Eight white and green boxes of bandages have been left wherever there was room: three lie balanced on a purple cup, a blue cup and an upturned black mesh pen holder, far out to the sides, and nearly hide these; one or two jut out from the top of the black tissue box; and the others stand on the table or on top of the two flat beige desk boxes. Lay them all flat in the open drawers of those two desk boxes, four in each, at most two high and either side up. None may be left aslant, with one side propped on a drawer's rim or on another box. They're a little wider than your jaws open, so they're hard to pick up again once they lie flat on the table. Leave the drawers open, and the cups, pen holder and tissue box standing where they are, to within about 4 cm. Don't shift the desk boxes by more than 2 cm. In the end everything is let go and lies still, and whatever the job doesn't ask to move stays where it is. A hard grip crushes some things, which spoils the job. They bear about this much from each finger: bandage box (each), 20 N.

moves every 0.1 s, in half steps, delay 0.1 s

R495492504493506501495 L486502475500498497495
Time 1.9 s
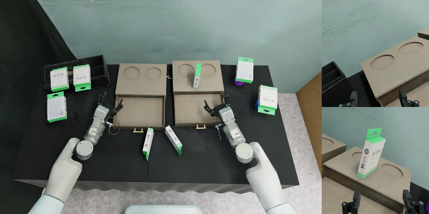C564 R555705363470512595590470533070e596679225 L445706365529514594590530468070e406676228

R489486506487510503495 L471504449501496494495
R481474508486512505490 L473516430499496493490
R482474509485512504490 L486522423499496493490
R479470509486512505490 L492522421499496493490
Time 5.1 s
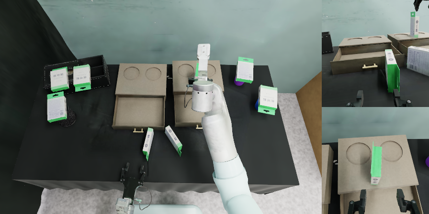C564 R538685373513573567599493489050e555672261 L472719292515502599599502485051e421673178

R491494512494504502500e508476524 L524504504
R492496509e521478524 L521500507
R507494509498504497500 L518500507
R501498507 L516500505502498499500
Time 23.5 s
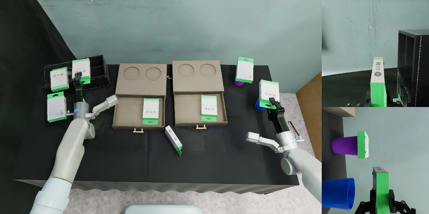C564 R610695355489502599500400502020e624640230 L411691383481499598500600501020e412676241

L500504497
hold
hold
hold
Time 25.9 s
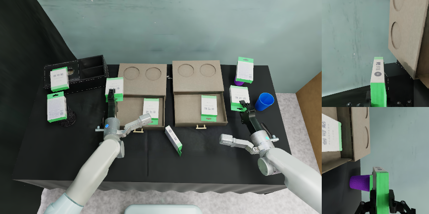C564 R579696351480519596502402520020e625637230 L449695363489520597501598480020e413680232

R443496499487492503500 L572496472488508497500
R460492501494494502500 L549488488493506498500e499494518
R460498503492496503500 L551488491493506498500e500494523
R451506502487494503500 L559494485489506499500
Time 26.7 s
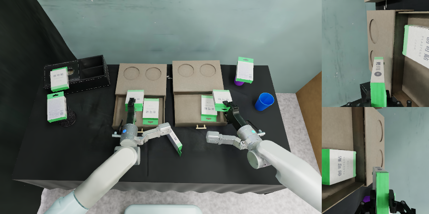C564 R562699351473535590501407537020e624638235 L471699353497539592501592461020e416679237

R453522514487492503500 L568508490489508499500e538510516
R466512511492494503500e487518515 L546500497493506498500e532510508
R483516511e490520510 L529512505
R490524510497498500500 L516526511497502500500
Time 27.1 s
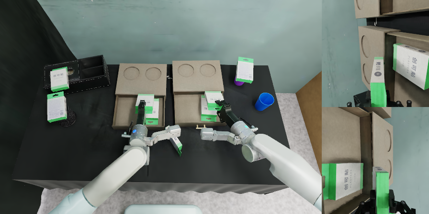C564 R556702354469541586501410544020e621641239 L481701351501545589500589455020e421681240

R491526507 L515530509
R492520509497498500500 L512522509
R492516506 L512518506497500500500
R492514503 L511516504
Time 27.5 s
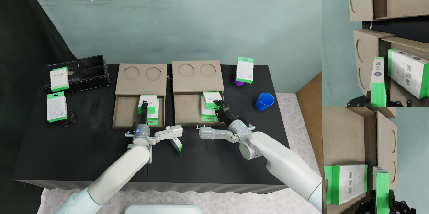C564 R555706356468543585501411545020e619643241 L483706352502547588499588453020e424682240

R492514503 L509512505
R492514503498498501500 L508508507499502498500
R491514502 L509510505
R493512501 L506508508
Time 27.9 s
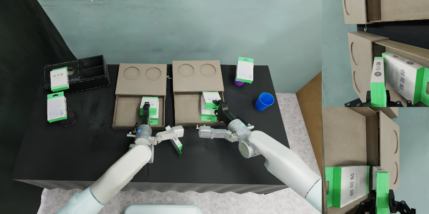C564 R555708357468543584501411546020e618644242 L484710352502548587500587452020e426682240

R493510498 L506502505
R494506499 L502498503
R494504499 L502496503
R493504498 L502496503
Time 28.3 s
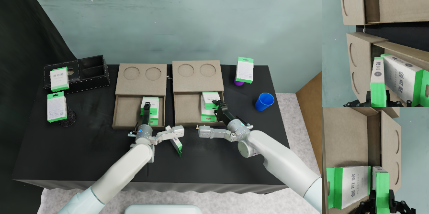C564 R555709358468543584501411546020e618645242 L485711353502549587500587451020e426682240

R495504496 L502496503
R495502496 L502496503
R496502498 L502496503
L501498504
L500498503
L500496503
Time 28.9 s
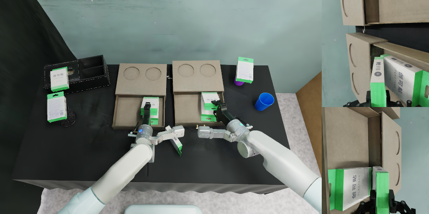C564 R554709357467543584501411546020e618645243 L485711353503549587500587451020e427682240

L500496503
L500496503
hold
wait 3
R500500497500500500516 L500498497500500500516
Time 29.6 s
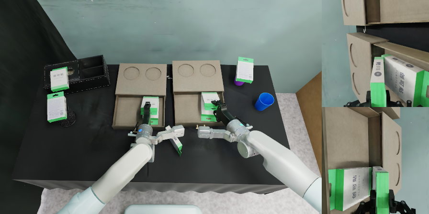C564 R554710357467543584501411546020e618645243 L485711353503548587500587452020e427682240

R500498497498500501516 L500498497500500500516
R501494489497500500514 L500494487500500500514
R504488482499500498505 L498490478500500500505
R502478470500500500506 L499484460498502501506
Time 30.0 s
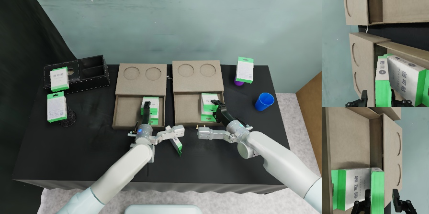C564 R554709356467544583501412547037e619644242 L485708353503547588500588453037e426682240

R503474462 L498486446
R504470456500500500509 L499482440497500500509
R503466455500500500507 L499478440497500500507e487506464
R502454463500502500506 L502468450497502500506e494506472
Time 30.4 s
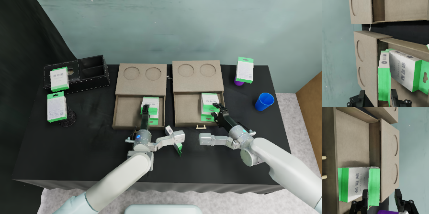C564 R554704348467544583500412547045e622640237 L485702344502547588499588453045e421681238

R504444472 L502460460
R503458488 L498476478
R504482499 L501494492
R503498500
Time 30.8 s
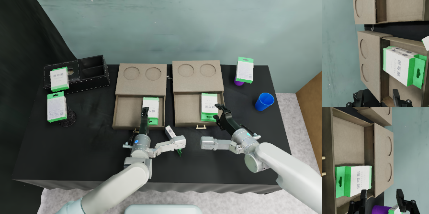C564 R553696343467544584500412547049e625636232 L485695338503548588500588452049e419682235

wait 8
R513504507504502499500 L472502494504500499500
R525506516509506498500 L443506489509502498500
R529514518509506498500 L424520480507504499500
R525516516509506498500 L422522477506504501500
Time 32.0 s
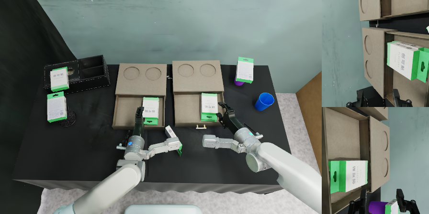C564 R557696345470541586501410543049e625636232 L478694338505543590500590457049e414680230

R525516516508506497500 L422520477506504501500
R525518516508506497500 L424520478506504501500
R525516516510508497500 L422522477507502502500e455470429
R525518516510508497500 L423520479507502499500
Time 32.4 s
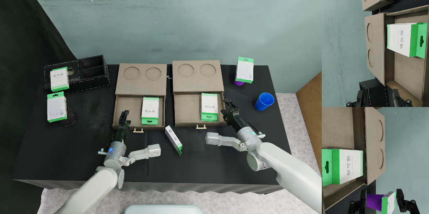C564 R563697350476535591502407536049e624638233 L464695335509536593499593464049e402675217

R522518516508506497500 L423522476507504499500
R525518516508506497500 L422522477506504501500
R525516516509506498500 L422526477504504502500
R525516516509506498500 L420522478506502501500
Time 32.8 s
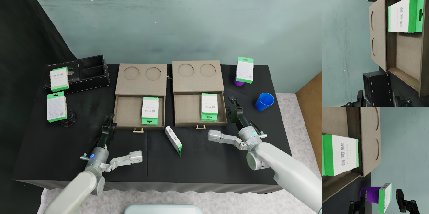C564 R569699353481528594502404529049e623641234 L450696332513529595499596471049e394667206

R523516517509506498500 L420522478506502501500
R522516518509506498500 L422524477506504501500
R522514518510506497500 L422524477506504501500
R522512518510506497500 L420524478506502501500
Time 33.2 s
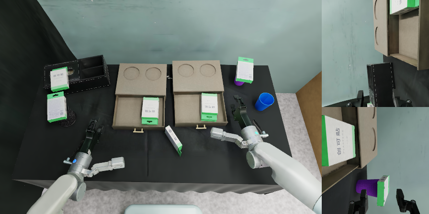C564 R575701357487522597502403522049e621644236 L435697329517522596499598478049e388659199

R523514517509506498500 L423522479506502501500
R523514520509506498500 L423522479506504501500
R523514520509508498500 L420522478506504501500
R522512518509508498500 L418520480506502501500
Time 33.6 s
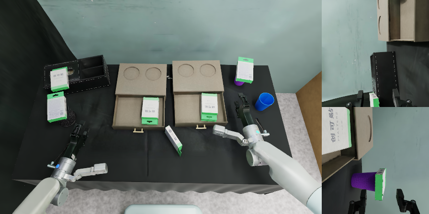C564 R581703361492515599501401515049e619647238 L421698327520514597499599485049e385653196

R522512518509506498500 L421520480507502499500
R523514520510506497500 L422520482507504499500
R523514520510508497500 L420520481506502501500
R520514522509506498500 L419518484507502502500
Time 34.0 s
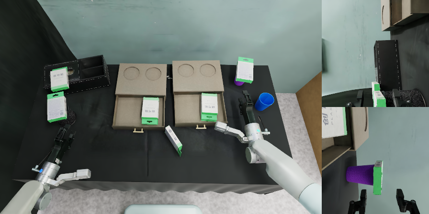C564 R587705366498508600500400508049e615652241 L406700324523507597500600493049e384651196

R520512522509506498500 L423516486507502499500
R519510521509506498500 L431510493507502499500
R508510514 L452504497
R505508514502502499500 L461504502503500500500
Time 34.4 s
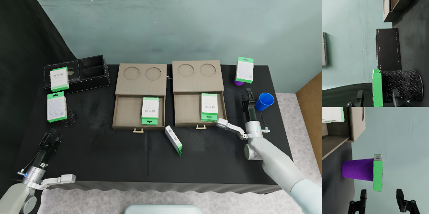C564 R591706370502502600499400502049e611656244 L393702321526503597500600497049e383651198

R504504515 L466502506
R502500516503500500500 L468504507
R501500514 L474502505503500500500
R500500510 L478500504
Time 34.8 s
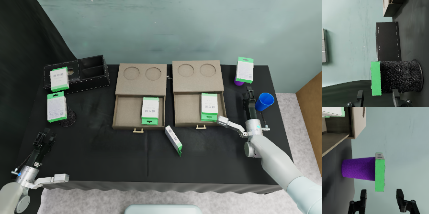C564 R593707372503501600498400501049e609657245 L387703322526501596500600499049e383652200

R497500510 L482502503
R497502510503500500500 L484502502
R497502510 L484502502
R498502507 L484502502
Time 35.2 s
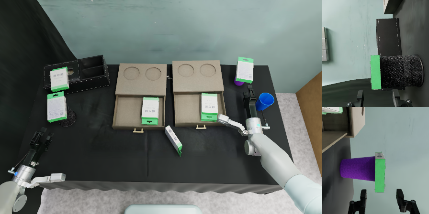C564 R594707374504500600498400500049e608658247 L383703323526501596499600499049e383653202

R498500504 L488502501
R495500504 L496500501
R494500502
R494500502
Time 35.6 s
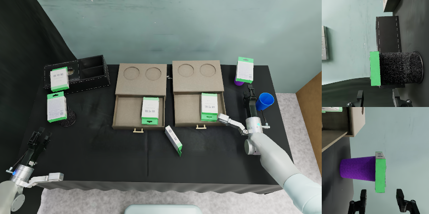C564 R594708375504500600498400500049e607658247 L382703323526501596499600500049e383653203

R496500501
R496500501
R496500501
hold
hold
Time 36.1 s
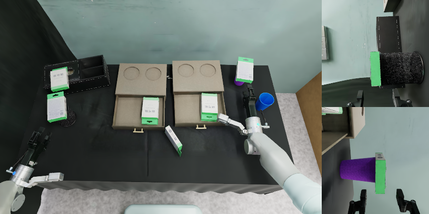C564 R594708375504500600498400500049e607658248 L382703324526501597499600500049e384653203

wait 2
R500500523 L507500522
R501500547 L514496545497500500500
R500496558500502500495 L517492558500500500495
R501496557500502500495 L517490558503500500495
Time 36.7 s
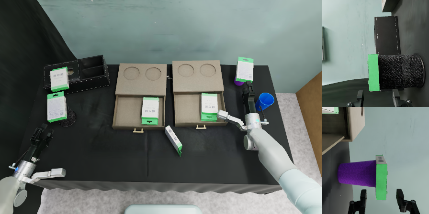C564 R594708381504500600499400500049e603659251 L383704329526502597500600498049e384655205

R500498543500500500490 L512496544500500500490
R502500529499500498490 L507494532500500500490
R501502514499500498490 L503496518503500500490
R501500507500500500490 L502498509502500499490
